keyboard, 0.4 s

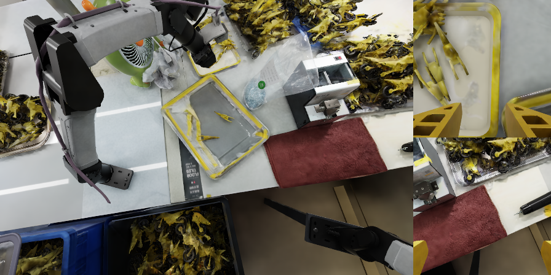R 479 237 93, 12 88 45, 97 -1 -23, 94. L -21 458 433, 44 87 22, 39 4 -92, 35. Camera 540, -7 96 26, 100 7 0

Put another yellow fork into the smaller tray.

L> d9 f3 s49 i1 e16 j3
